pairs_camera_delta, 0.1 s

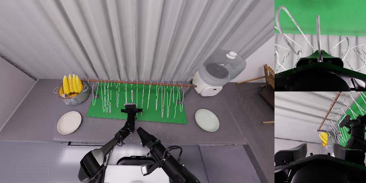R 23 180 416, -62 -52 58, 32 52 80, 60. L -43 106 781, -1 -53 85, -100 2 1, 2. Camera 865, 0 -53 -85

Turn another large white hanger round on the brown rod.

R: position x=+0 y=+0 z=+0 rotation rx=+0.0 ry=+0.0 rz=+0.1 grip=+1 | L: position x=+0 y=+2 z=+5 rotation rx=+0.0 ry=-0.4 rz=+0.1 grip=-2
